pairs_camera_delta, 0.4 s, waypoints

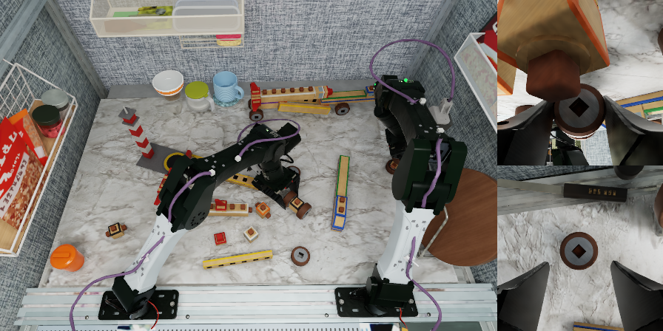R 462 -53 897, 73 42 54, -11 85 -52, 70. L 117 99 907, 24 62 74, 70 -64 31, 52. Camera 859, -2 -54 -84

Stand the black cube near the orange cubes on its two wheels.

R: position x=+0 y=+0 z=+0 grip=+1 | L: position x=-2 y=+4 z=+6 rotation rx=+0.2 ry=-0.2 rz=+0.0 grip=-41
